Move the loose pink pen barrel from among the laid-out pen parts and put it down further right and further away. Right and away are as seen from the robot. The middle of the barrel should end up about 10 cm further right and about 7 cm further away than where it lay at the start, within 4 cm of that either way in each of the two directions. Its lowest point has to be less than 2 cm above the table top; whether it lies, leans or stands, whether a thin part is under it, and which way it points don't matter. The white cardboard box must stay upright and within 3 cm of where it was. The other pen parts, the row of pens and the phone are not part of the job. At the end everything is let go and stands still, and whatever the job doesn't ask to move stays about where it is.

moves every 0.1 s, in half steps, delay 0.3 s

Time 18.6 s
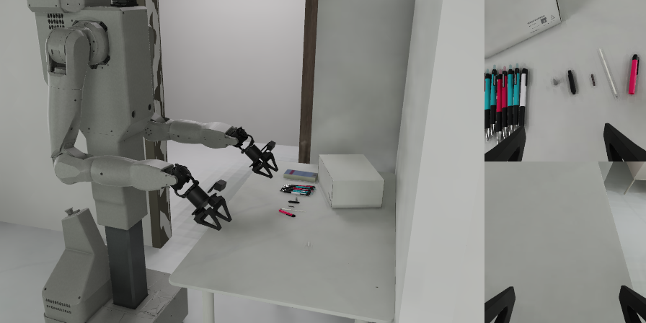C520 R487686595571561465465488407089e349657656 L536691719570567475456512411066e397657774 E500549

L505526449500514511488
L503534452500514513487
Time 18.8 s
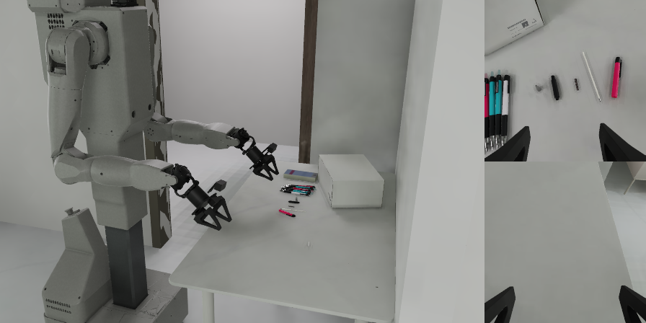C520 R487686595571561465465488407089e349657656 L536693713566569471451510413052e401657773 E500549

L503536456500512513493
L506516476500506506500
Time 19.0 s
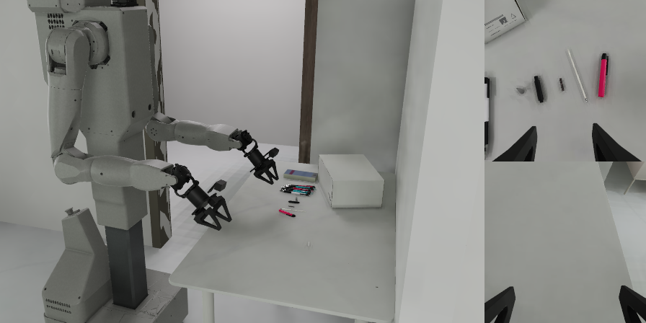C520 R487686595571561465465488407089e349657656 L536696708561572467447507416044e404657772 E500549

L506514483501506504500
L502522482500508506500
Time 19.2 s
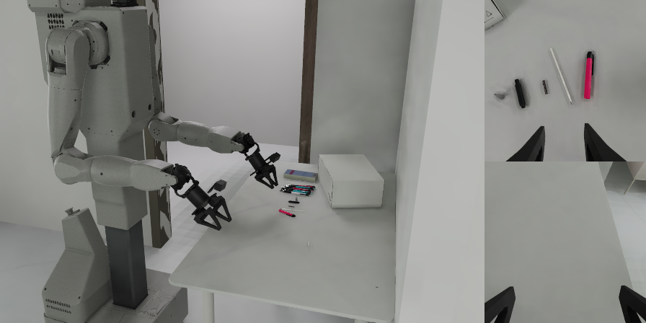C520 R487686595571561465465488407089e349657656 L535700703556575464442505419033e408656771 E500549

L503524484500506506500
L504516488500504504500
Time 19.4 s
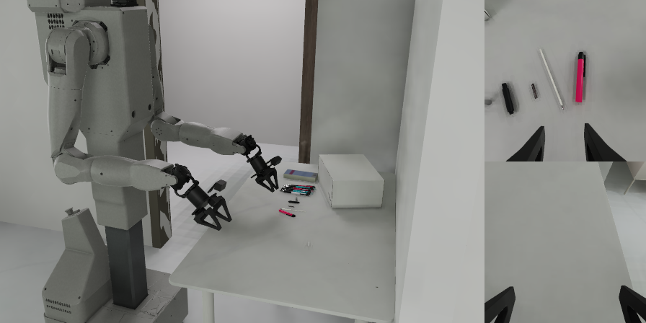C520 R487686595571561465465488407089e349657656 L536701700554576463440503420033e410656770 E500549

L504510488501504502500
L501510487501504502500
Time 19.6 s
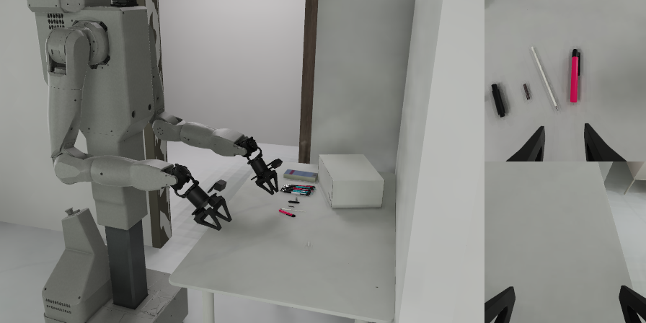C520 R487686595571561465465488407089e349657656 L535704698551577462438502422033e412655770 E500549

L503510490499504503500
L504510492499504503500
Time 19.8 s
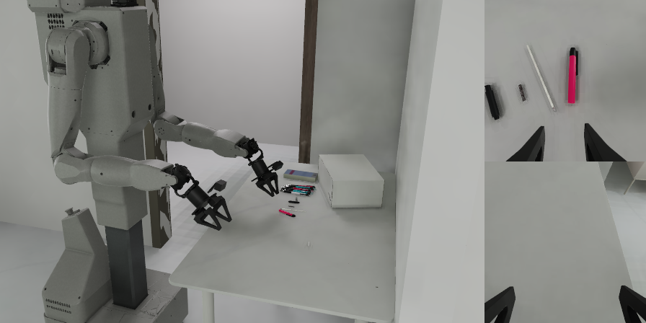C520 R487686595571561465465488407089e349657656 L535705697549578461437501422033e413655769 E500549

L504510492501504502500
L504506494
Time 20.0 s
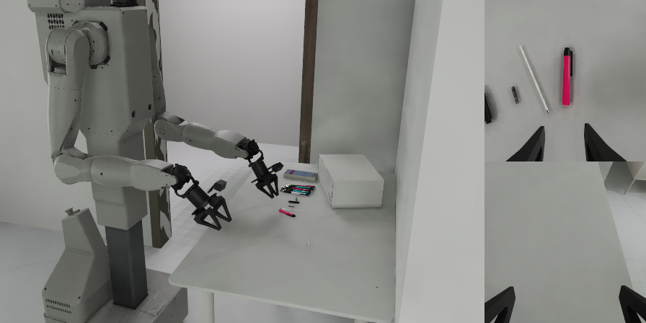C520 R487686595571561465465488407089e349657656 L535706696548579461436501423033e414655769 E500549

L506500498
L504498500
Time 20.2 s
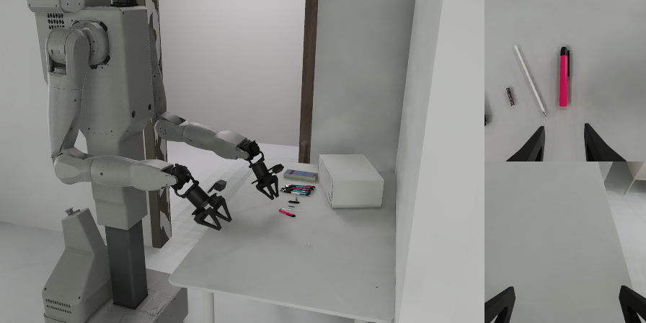C520 R487686595571561465465488407089e349657656 L535708695546579460435500424033e415655769 E500549

hold
hold
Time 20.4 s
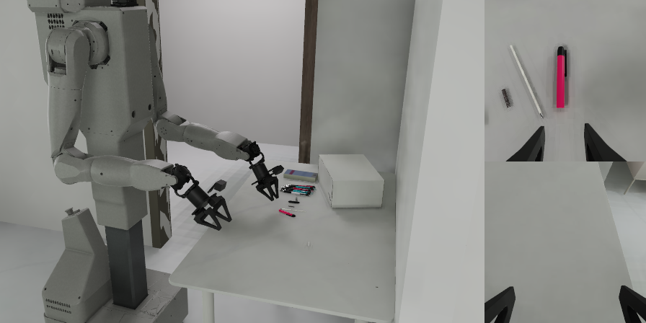C520 R487686595571561465465488407089e349657656 L535708694546579460434500425033e416655769 E500549

hold
L521510488
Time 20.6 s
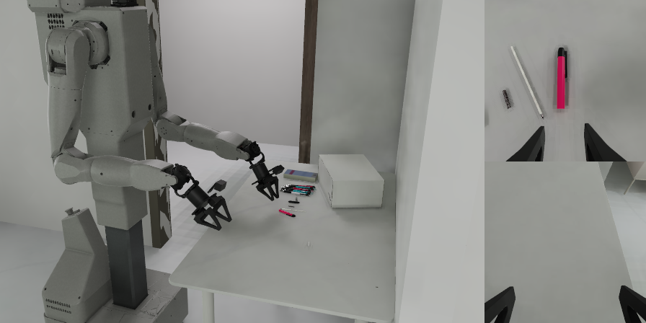C520 R487686595571561465465488407089e349657656 L535708694546579460434500425033e416654768 E500549

L538522475
L547528465
L547524461
L531526463
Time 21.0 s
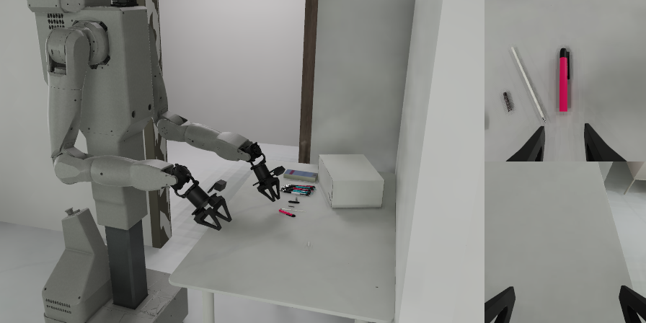C520 R487686595571561465465488407089e349657656 L538710694546580460434500425033e418654767 E500549

L519528471
L511524485
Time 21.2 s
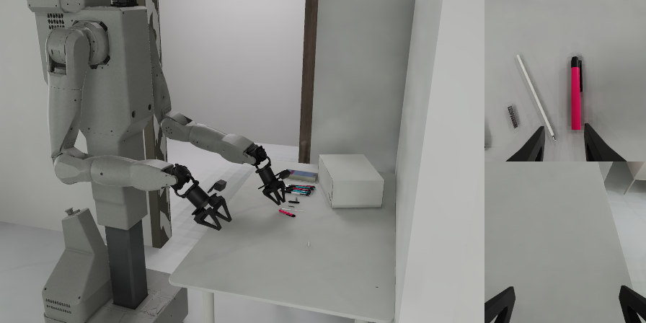C520 R487686595571561465465488407089e349657656 L543713693546580461435501424033e423652764 E500549

L504520492
L500514494
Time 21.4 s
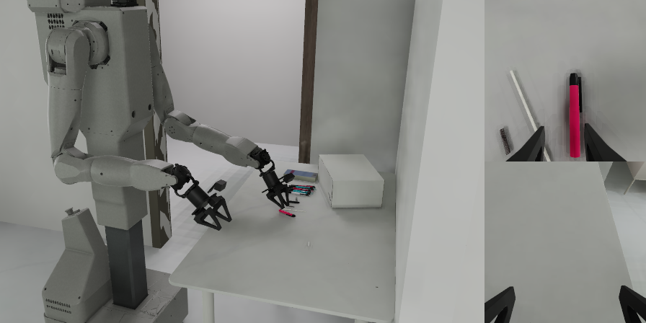C520 R487686595571561465465488407089e349657656 L546716689546579460434500425033e427651761 E500549

L495512493
L497504493498500501467
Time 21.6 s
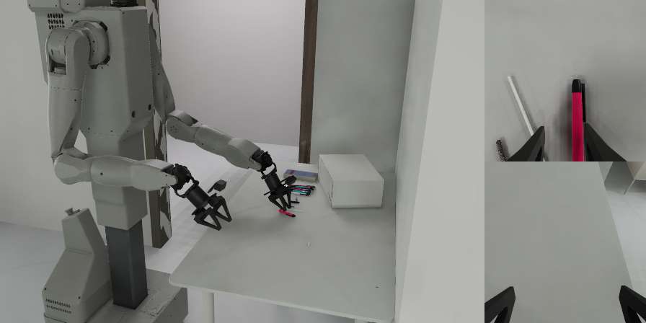C520 R487686595571561465465488407089e349657656 L548718689546579460434500425033e428650759 E500549

L499500492498500501467
L497500493499500503481
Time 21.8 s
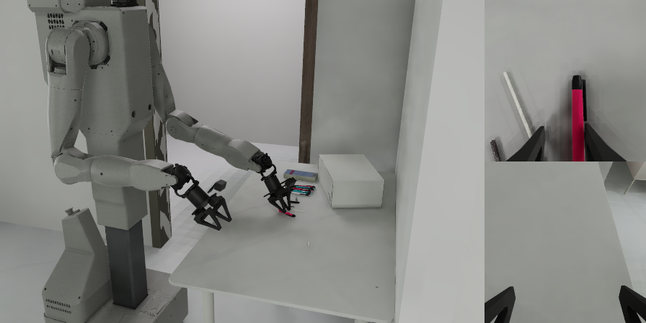C520 R487686595571561465465488407089e349657656 L547720689546579460434500425033e429650759 E500549

L496500495501500502492
L495500493500500500492
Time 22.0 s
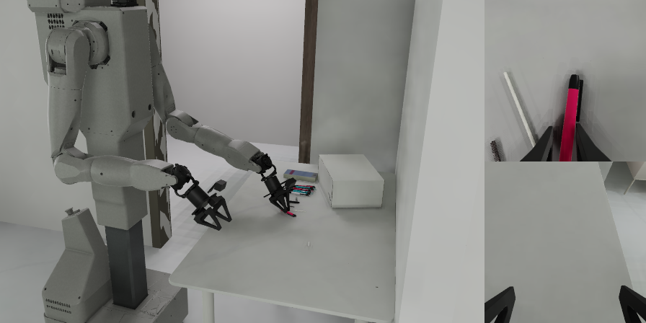C520 R487686595571561465465488407089e349657656 L548720689546579460434500424014e429650758 E500549

L498500494500500500492
L497488497
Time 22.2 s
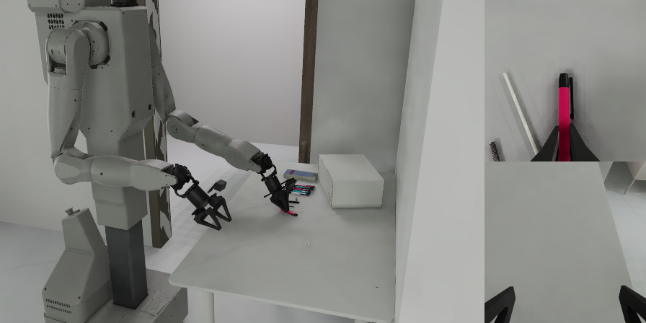C520 R487686595571561465465488407089e349657656 L548720689546579460434500425009e429650758 E500549

L498476501
L501462497
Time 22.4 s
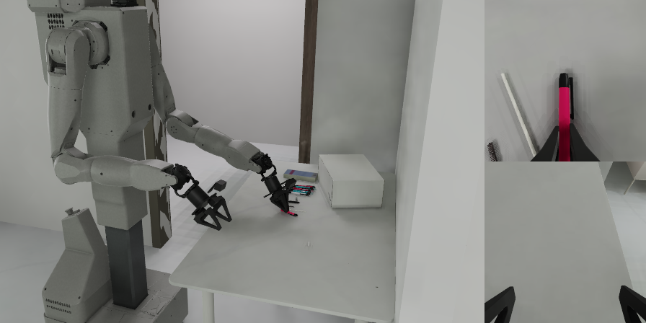C520 R487686595571561465465488407089e349657656 L547720688546579460434500425009e429650758 E500549

L505452492
L502472495
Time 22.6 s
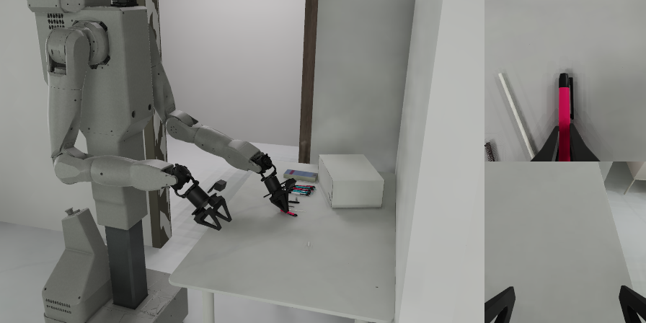C520 R487686595571561465465488407089e349657656 L547719688545580460434500425009e429650758 E500549

L500492500
hold
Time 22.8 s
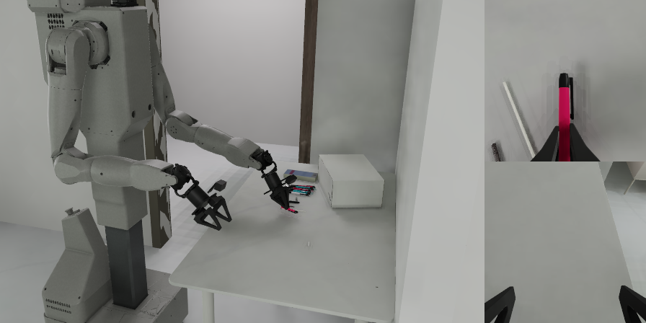C520 R487686595571561465465488407089e349657656 L547714686546580460434500425009e429650758 E500549

L500502504
L500502504
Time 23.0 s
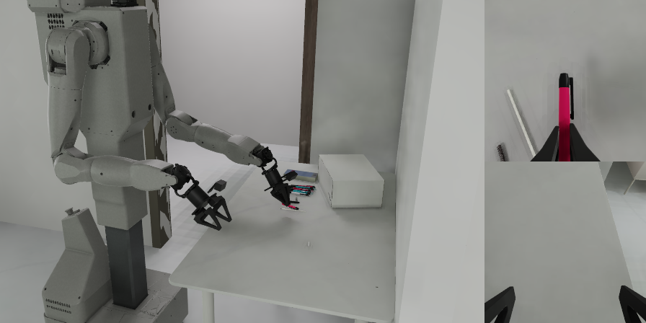C520 R487686595571561465465488407089e349657656 L548711685546579459434500425009e429650758 E500549

hold
hold
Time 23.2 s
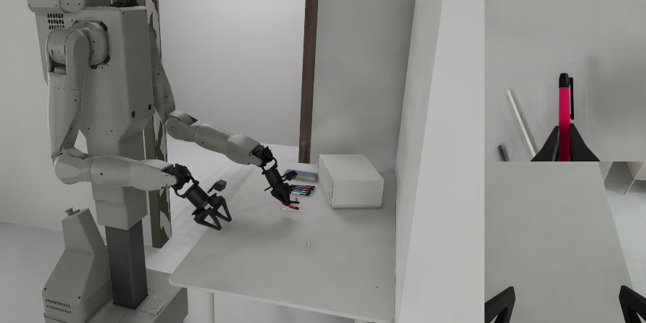C520 R487686595571561465465488407089e349657656 L548711685546579459434500425009e429650758 E500549

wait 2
L505498473
L512492442
L514490441
L518478423
L525482423
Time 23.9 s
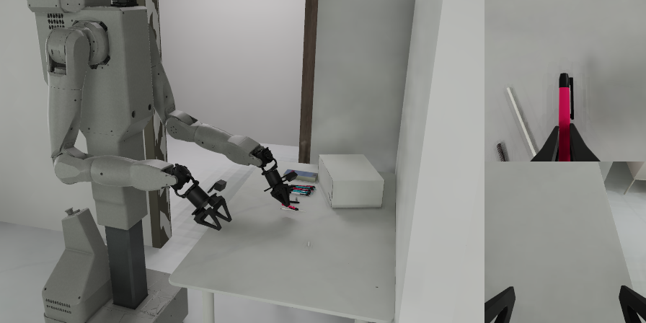C520 R487686595571561465465488407089e349657656 L548713685546580461435500424009e429650757 E500549

L521490441
L516496441
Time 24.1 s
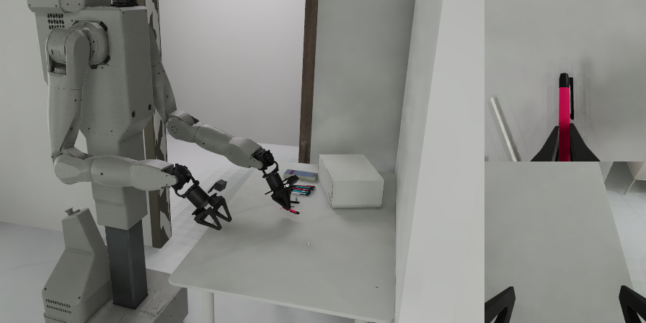C520 R487686595571561465465488407089e349657656 L548713679545580461435500424009e431648752 E500549

L517504442
L513510444
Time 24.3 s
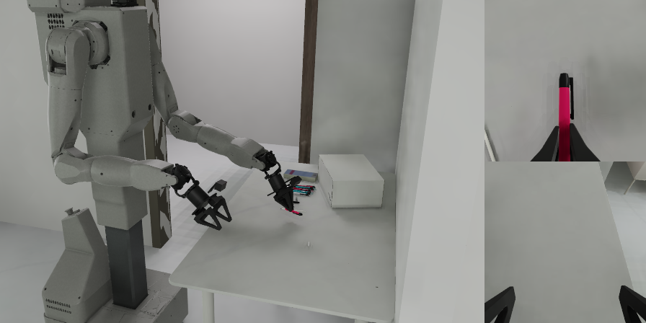C520 R487686595571561465465488407089e349657656 L551712673545580461435500424009e434646747 E500549

L512498457
L511502472
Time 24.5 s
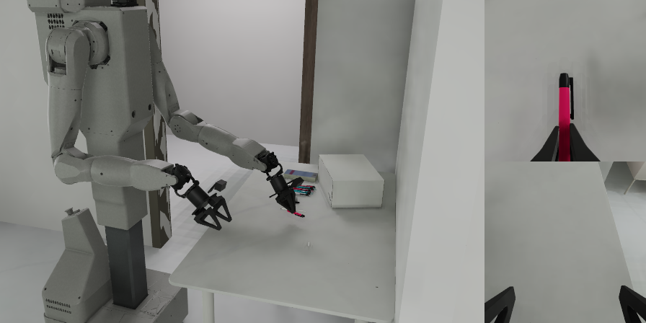C520 R487686595571561465465488407089e349657656 L552712668545580461435500424009e436644743 E500549

L509514484e521486492
L506520487e521486494
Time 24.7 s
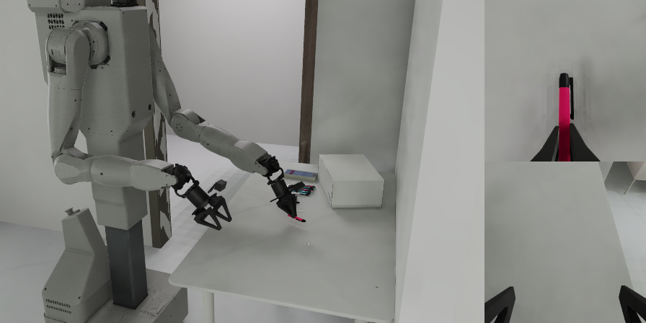C520 R487686595571561465465488407089e349657656 L553714663545580461435499424009e438642739 E500549

L508512488
L515504494
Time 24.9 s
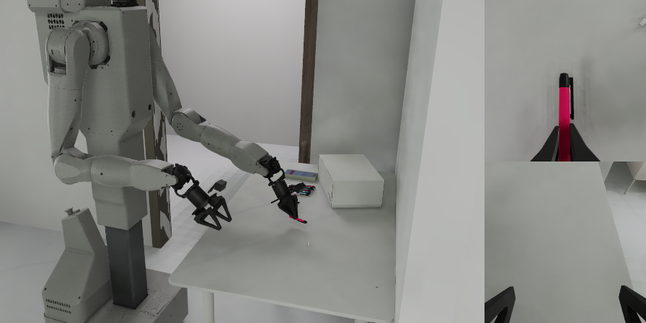C520 R487686595571561465465488407089e349657656 L553715661545580460435499424009e439641737 E500549

L514502491
L509506490
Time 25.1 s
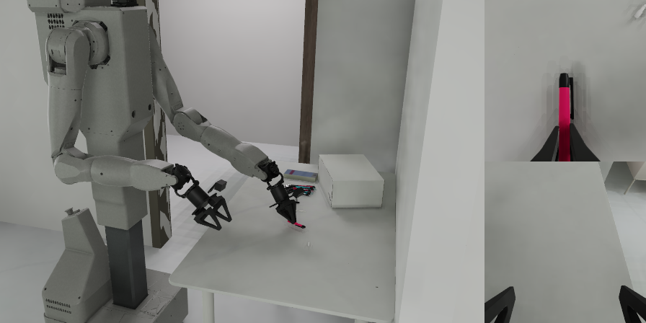C520 R487686595571561465465488407089e349657656 L552718658544580460434499425009e441640736 E500549

L507508491
L506504487
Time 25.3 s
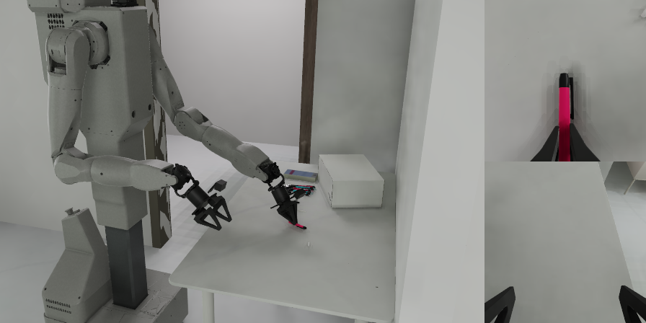C520 R487686595571561465465488407089e349657656 L553719658545580460434500425009e442639735 E500549

L503500490
L500500496e507498506
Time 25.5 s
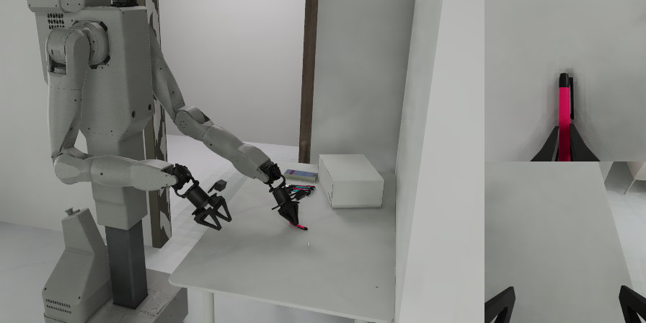C520 R487686595571561465465488407089e349657656 L554720659546580460434500425009e443638734 E500549

L501496497e507500506
L504498500
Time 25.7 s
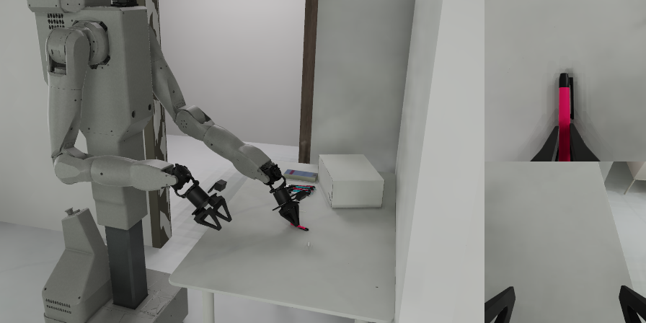C520 R487686595571561465465488407089e349657656 L555720658546580460434500425009e444637733 E500549

L504496500
hold
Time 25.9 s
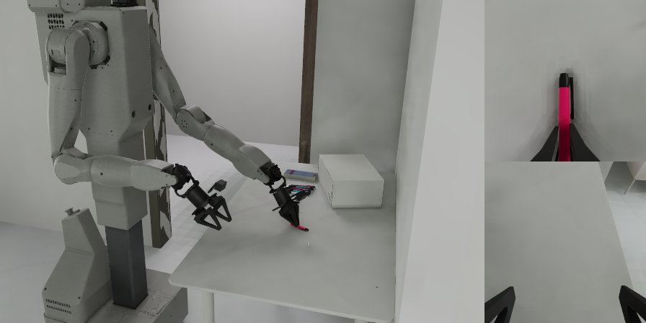C520 R487686595571561465465488407089e349657656 L554720657546579460434500425009e444637733 E500549

hold
hold
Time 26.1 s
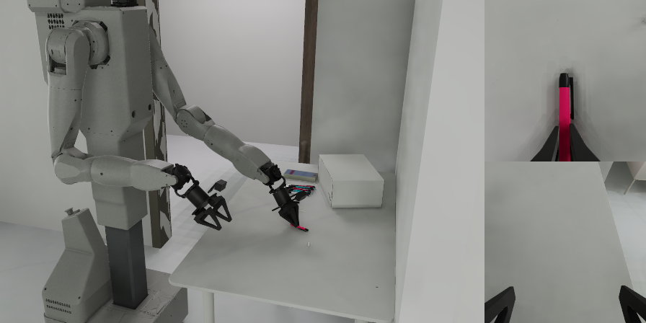C520 R487686595571561465465488407089e349657656 L554720657545579460434499425009e444637733 E500549

hold
hold
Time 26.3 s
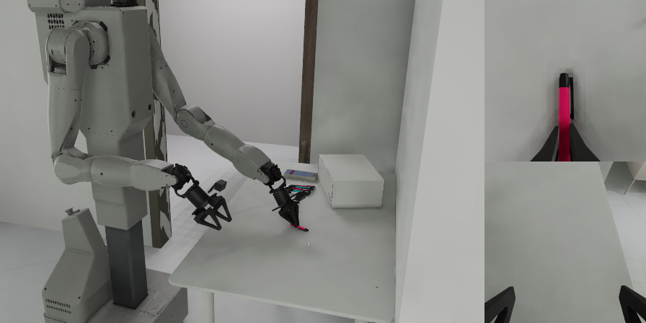C520 R487686595571561465465488407089e349657656 L554720657545579460434499425009e444637733 E500549

hold
L499500498500500500526
